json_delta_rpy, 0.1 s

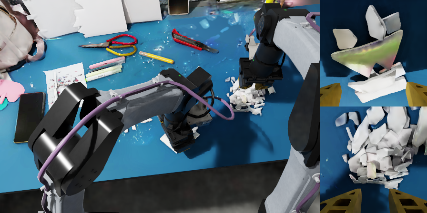R 379 -237 80, -1 0 -100, -3 -100 0, 24. L 248 -20 28, -6 -2 -100, -90 -43 6, 64. Camera 0 -5 719, 44 4 -90, 2 -100 -3

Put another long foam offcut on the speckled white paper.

{"left": {"position": {"x": -0.3, "y": 0.1, "z": -0.6}, "rotation": {"roll": 0.1, "pitch": 0.1, "yaw": 0.0}, "grip": 0.70}}
